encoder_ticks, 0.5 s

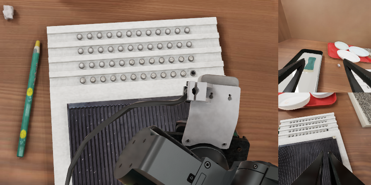R joints 63 67 25 -27 37 59, 190 -106 64, 67 -2 -74, -6 -100 -2, 14. L joints 5 2 1 -5 3 -5, 243 265 178, 100 5 -9, 6 -99 11, 95. Camera 4 8 730, 33 -7 -94, 1 -100 7
2760,2809,2333,1746,2473,2715,14,2102,2067,2064,1993,2078,1986,95

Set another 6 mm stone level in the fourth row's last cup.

2802,2819,2301,1746,2512,2777,15,2102,2067,2064,1993,2078,1986,95
